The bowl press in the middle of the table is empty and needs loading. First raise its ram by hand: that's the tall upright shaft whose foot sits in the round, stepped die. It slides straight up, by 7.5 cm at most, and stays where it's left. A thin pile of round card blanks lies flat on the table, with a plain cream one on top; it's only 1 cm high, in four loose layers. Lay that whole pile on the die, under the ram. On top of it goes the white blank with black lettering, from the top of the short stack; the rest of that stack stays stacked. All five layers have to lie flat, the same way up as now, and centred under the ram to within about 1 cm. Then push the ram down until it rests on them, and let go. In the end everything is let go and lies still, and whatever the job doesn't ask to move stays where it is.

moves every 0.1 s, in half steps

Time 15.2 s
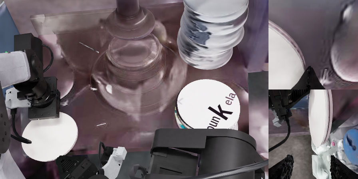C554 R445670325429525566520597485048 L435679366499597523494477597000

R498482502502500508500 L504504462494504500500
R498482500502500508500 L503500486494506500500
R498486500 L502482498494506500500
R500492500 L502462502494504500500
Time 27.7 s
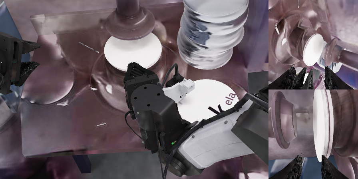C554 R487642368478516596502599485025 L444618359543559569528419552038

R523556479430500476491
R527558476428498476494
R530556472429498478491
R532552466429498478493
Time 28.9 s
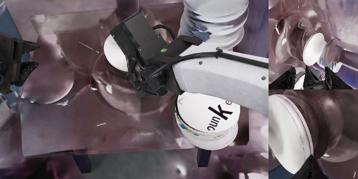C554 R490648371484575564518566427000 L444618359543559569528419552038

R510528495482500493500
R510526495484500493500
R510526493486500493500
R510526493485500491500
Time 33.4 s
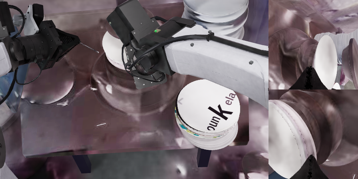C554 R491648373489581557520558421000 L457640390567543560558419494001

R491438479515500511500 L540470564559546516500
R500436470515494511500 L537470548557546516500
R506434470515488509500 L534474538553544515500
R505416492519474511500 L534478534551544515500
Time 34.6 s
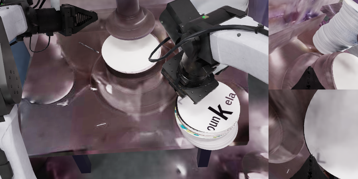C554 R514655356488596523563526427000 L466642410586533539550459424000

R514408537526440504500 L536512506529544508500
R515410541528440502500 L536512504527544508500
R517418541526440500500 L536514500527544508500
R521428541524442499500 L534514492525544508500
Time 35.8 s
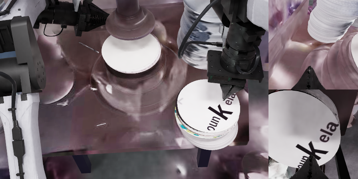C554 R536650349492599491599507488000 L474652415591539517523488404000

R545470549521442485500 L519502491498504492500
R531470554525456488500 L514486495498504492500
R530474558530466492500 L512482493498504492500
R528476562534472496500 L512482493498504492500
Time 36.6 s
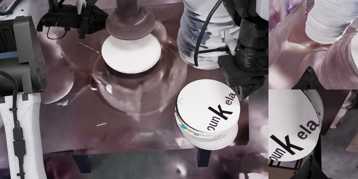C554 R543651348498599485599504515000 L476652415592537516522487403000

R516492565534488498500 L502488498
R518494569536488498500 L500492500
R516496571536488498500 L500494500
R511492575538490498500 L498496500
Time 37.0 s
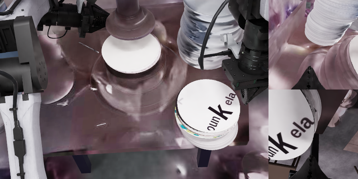C554 R546653346498599483598505519000 L476651415592536516522487403000

R507488578540492498500
R505484576540494498500
R505484576540494498500
R505482576540496498500
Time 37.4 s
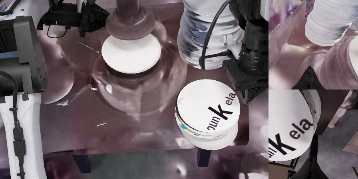C554 R546653347498599484598505521000 L476651415592536516522486403000

R505482576540496498500
R502482570538498498500
R500482564534498498500
R497480554530500500500
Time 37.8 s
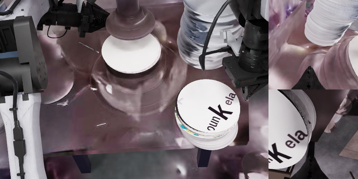C554 R547654351500600490597502522000 L476651415592536515522486403000

R497480544524500500500
R496480534520500503500
R496482524514500501500
R497490512508500501500
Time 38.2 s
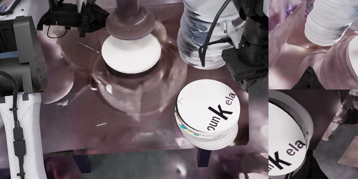C554 R547651356500600499597500522000 L476651414592536515522486403000

R498498504
hold
R498502496
R498502496
R498502496
R498502496
R498502496
R498502496
R500502496
R500502496
R500502496 L486488497492488497500
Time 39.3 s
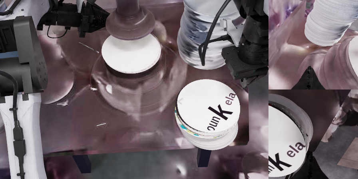C554 R547651357500600501597500523000 L476651414592536515522485404000

R500502496 L472474496483474491500
R500502496 L465466488477464487500
R500502496 L454450497481458487500
L452452501483454489500
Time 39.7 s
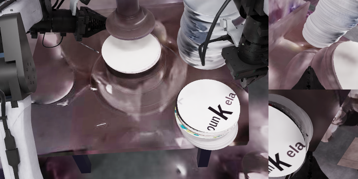C554 R547651357500600501597500523000 L473647409591534524534469412000

R500502496 L454464499481454489500
L459478491477454489500
R500502496 L459484489477452489500
L457484485479450489500
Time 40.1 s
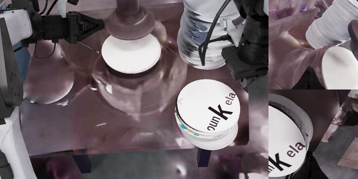C554 R547651357500600501597500523000 L469645403587533537549453427000

L455480485479450489500
L455476487481450491500
L457478487481448491500
L461484480479448491500
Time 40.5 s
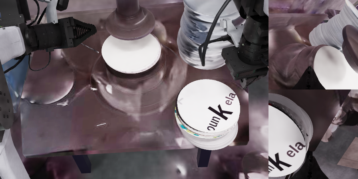C554 R547651356500600501597500523000 L465642396579535550560440447000

L463490478477448491500
L465492478477448489500
L466494476477446489500
L472498474477446491500
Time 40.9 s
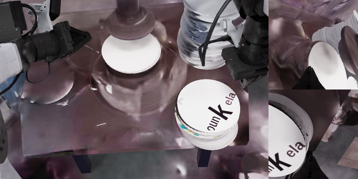C554 R547651356500600500597500523000 L463640389569540560566430471000

L478500471477446491500
L484502471477446491500
L494506466475448490500
L496510464475448490500
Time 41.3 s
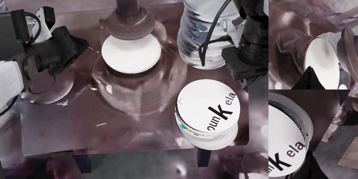C554 R547651356500600500597500523000 L463638382557545569566425495000

L494516462471446490500
L494524460469446490500
L493528458467444490500
L493532458467444490500
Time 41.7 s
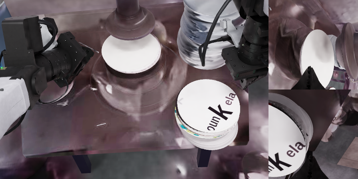C554 R547651356500600500597500523000 L467638375546552572559422519000

L493534458465442490500
L496536462465442490500
L498540464465440490500
L502542468467440492500
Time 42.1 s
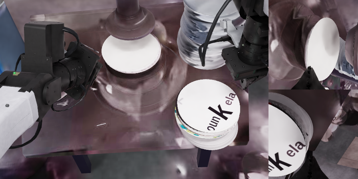C554 R547651356500600500597500523000 L472640368535563570548424544000

L506538472469438492500
L511532477471438492500
L515526485473436492500
L516522495476438494500
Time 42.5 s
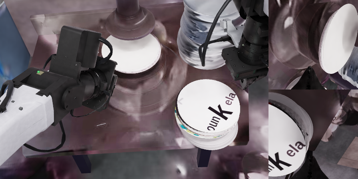C554 R547651356500600500597500522000 L479645361524573564533432566000

L514528499478442495500
L502528502482448499500
L498526506488456501500
L497522510492464502500
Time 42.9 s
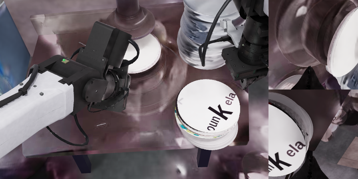C554 R547651356500600500597500522000 L483648360516580558517440578000

L497518512498474504500
L497514518500480506500
L497512522504486506500
L497512522504488508500
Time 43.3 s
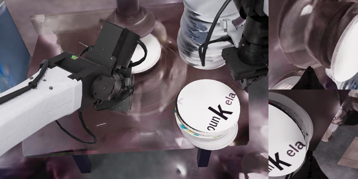C554 R547651356500600500597500522000 L484650361513582556512442581000

L500512524506490508500
L504510528506492508500
L504508530508492507500
L502502528510494505500
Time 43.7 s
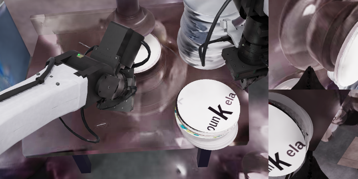C554 R547651356500600500597500522000 L485652361511583555512444582000

L500500526510494505500
L500498526512494505500
L500498524512494505500
L500498524510492505500
L498498524510492505500
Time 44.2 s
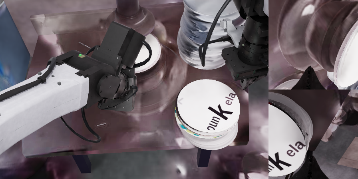C554 R547651356500600500597500522000 L485652362510582556512443581000

L497498520508494503500
L497496516508496501500
L499494510506498502500
L500498504
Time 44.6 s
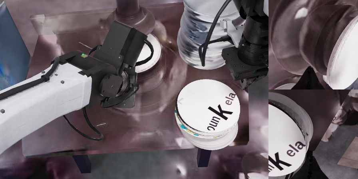C554 R547651356500600500597500522000 L485651364508580559511440579000

hold
hold
hold
hold
L502502506
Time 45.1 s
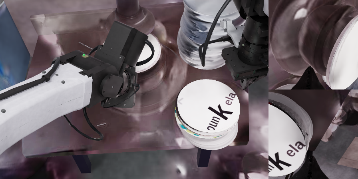C554 R547651356500600500597500522000 L485651365508580560511440579000

L505500516
L505500522
L505496524
L503496522
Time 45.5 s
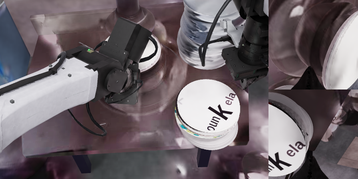C554 R547651356500600500597500522000 L487652367507580559511440579000

L501496520
L499498518
L497498518
L497500520
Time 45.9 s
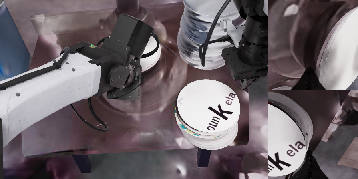C554 R547651356500600500597500522000 L487651369507580559511440579000

L499498520
L499498520
L501498520
L499498516
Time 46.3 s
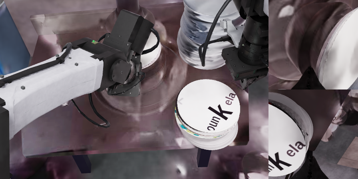C554 R547651356500600500597500522000 L487652372506580559510440580000

L499498510
L498496506
L500496506
L500496506
L500498506
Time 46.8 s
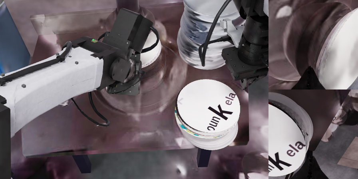C554 R547651356500600500597500522000 L487651372507580560511440579000

hold
hold
hold
hold
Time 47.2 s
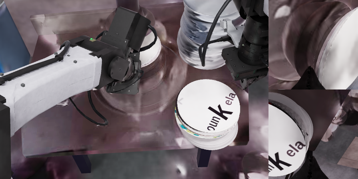C554 R547651356500600500597500522000 L487651373508580559512440579000

hold
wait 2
L498498502
L498498504
L500498506
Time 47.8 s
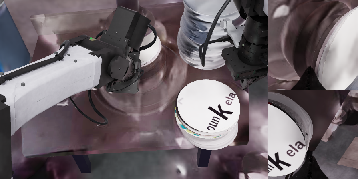C554 R547651356500600500597500522000 L487651373508580559511440579000

L500498508
L500500504
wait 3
L498498492
L495498482
L494498464
L491500448
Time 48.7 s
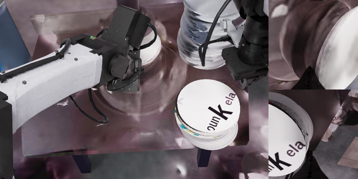C554 R547651356500600500597500522000 L487651373509580559512440580000

L492500434506506496514
L496498430510512493506
L506498436517522487500
L516496443523530483500
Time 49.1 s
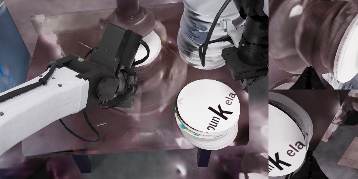C554 R547651356500600500597500522000 L485651364514577562514436576003

L527496446527538480507
L533490450531542478507
L539486453533546476506
L539484453535548476500
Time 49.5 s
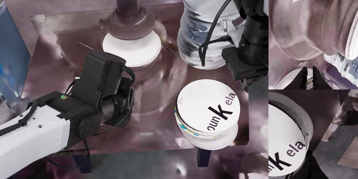C554 R547651356500600500597500522000 L488652356533567566520426565010

L539484453534548474505
L537482454536546474500
L535480454536546474506
L535476454536546474500
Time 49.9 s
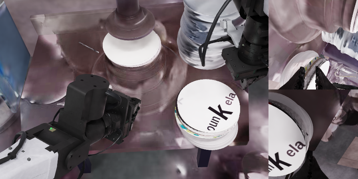C554 R547651356500600500597500522000 L491653349553554566523416550017

L535474452538548474505
L535474450538548472500
L535472446538548472505
L535470444540550471500
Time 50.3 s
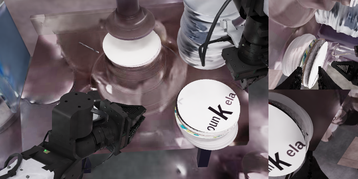C554 R547651356500600500597500522000 L494653343570539560522408534023

L535466444540548471506
L531470446538546474500
L527472450535538478500
L526472462529528482500
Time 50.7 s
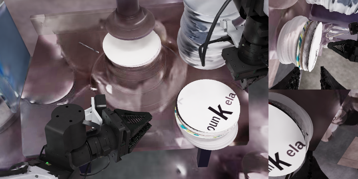C554 R547651356500600500597500522000 L497653338583525550517404520028

L524474472523520487500
L521480479517514491500
L519490481514512493500
L521496479510510495500
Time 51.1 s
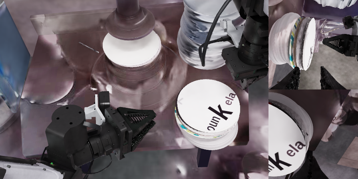C554 R547651356500600500597500522000 L499652339585520549515402514028

L521500481508510496500
L517494481508508496500
L509492485508504496500
L507488486508504496500
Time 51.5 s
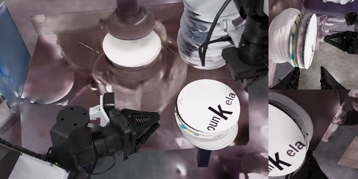C554 R547651356500600500597500522000 L501653338587519547514402513028

L505492486506502496500
L503496484504502498500
L503496484
L499500486
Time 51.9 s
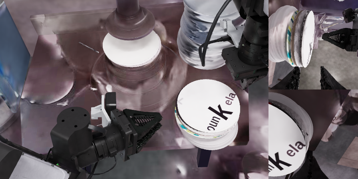C554 R547651356500600500597500522000 L502652337587517545514402511028

L497500490
L498496496
L498494500
L500494500
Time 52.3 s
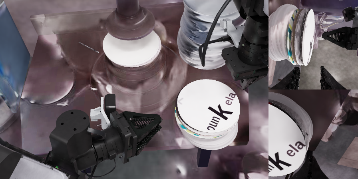C554 R547651356500600500597500522000 L501652336587517546513401510028

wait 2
L500504500
L500506500
L500506498
L500506500
L500506500
L500504500
L500504500
R502512500 L500504500
R502520500 L500504500
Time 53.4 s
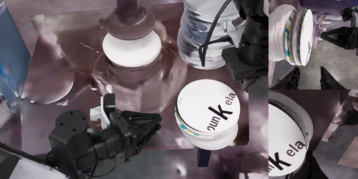C554 R547652355500600499597500522000 L501651336587516546513401510028

R502522500 L500504500
R500520508
R501516514508500500500
R501518516508500500500
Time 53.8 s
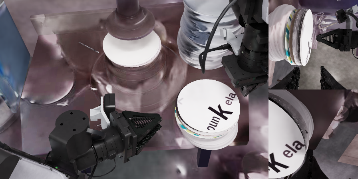C554 R547655354500600496597500522000 L501651336587516546513401510028

R501516516508500501500
R499514516508500501500
R499516516508500501500
R501510516508500501500
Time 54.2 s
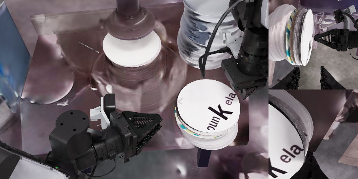C554 R547658354500600497597500522000 L501651336587516546513401510028

R501506516508500501500
R501502516508500500500
R501502516508500500500
R501502514506500500500
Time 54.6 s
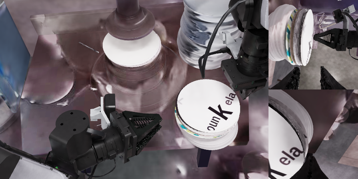C554 R547658354500600498597500522000 L501652336587516546513401510028

R501502512506500502500
R501500510
R500500508
R502498506
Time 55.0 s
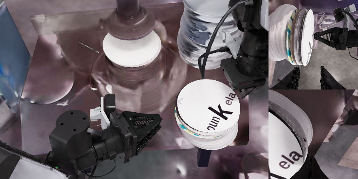C554 R547658355500600500597500522000 L501652336587516546513401510028

R502498504
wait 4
R492498499500498500500
R484500497500494500500
R480500497500492500500
R478500497500492500500
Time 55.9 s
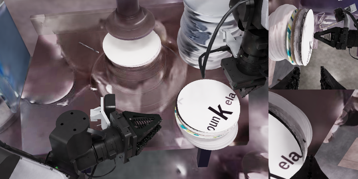C554 R547658356500600500597500523000 L501652336587517546513401510028

R476500496500492500500
R474500496500492500500
R474500496500492500500
R478500495500492500500
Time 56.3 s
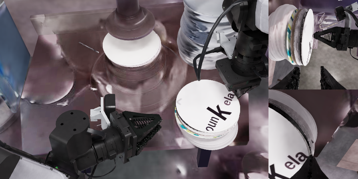C554 R544658355500600500597500526000 L501652336587517546513401510028

R482500497500494500500
R488500497
R490502499
R490502499
R490502499
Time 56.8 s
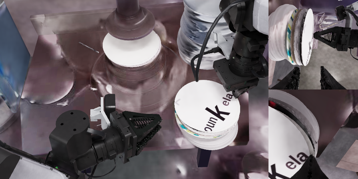C554 R543658355500600501596500527000 L501652336587517546513401510028

R492502499
R496502498
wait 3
R500496498
R500492498
R500488498
R500484498
R508484500
R512484501498504500500
R516484501
R512486501
R512492499
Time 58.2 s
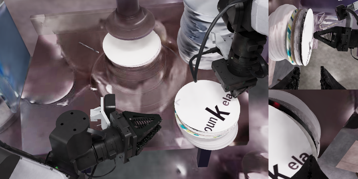C554 R542658355500600501596500528000 L501652336587517546513401510028

R510494499
R510498499
R510500499
R510502499
R510502499
R510502499
R510502499
R510502499
R508502500
